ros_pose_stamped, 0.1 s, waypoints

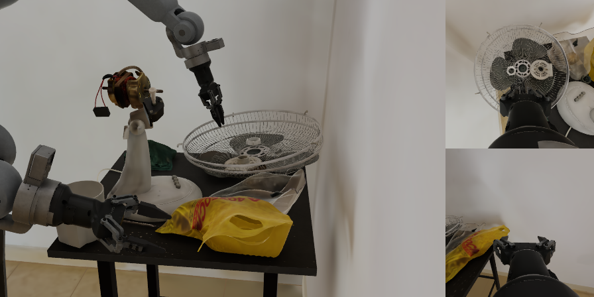R 536 -222 181, 95 13 -28, 14 -99 1, 102. L 522 491 130, 36 -9 -93, -21 -98 2, 25. Camera 724 -907 618, -13 92 -38, 99 14 0
right_pose: {position: {x: 0.5364, y: -0.2223, z: 0.1812}, orientation: {x: -0.799, y: -0.059, z: -0.598, w: 0.038}}
right_gripper: {position: 0.1018}
left_pose: {position: {x: 0.5216, y: 0.4912, z: 0.1302}, orientation: {x: 0.977, y: -0.100, z: 0.186, w: 0.028}}
left_gripper: {position: 0.0248}

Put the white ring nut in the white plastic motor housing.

left_pose: {position: {x: 0.5580, y: 0.5145, z: 0.1245}, orientation: {x: 0.986, y: -0.063, z: 0.156, w: 0.016}}
left_gripper: {position: 0.0242}
